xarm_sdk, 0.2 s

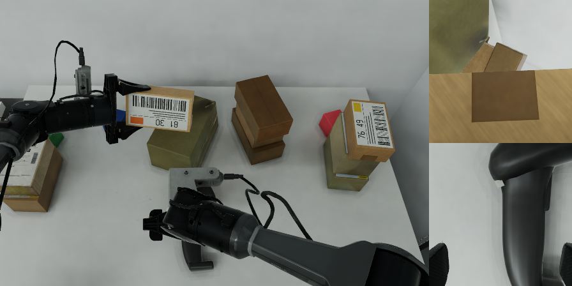R 229 34 103, 26 9 -96, 7 -99 -8, 77. L 464 123 194, 45 -82 -35, 50 -10 86, 76. Camera -19 -9 779, 55 -3 -83, -1 -100 3
right.set_servo_cartesian([229.4, 33.7, 102.8, -175.3, -15.4, 2.8])
right.set_gripper_position(695)
left.set_servo_cartesian([463.6, 122.6, 193.8, 112.3, 21.3, 37.3])
left.set_gripper_position(689)

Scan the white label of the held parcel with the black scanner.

right.set_servo_cartesian([234.4, 16.4, 100.9, -179.8, -15.6, 4.0])
left.set_servo_cartesian([464.5, 123.5, 195.8, 112.1, 20.9, 37.6])
left.set_gripper_position(322)
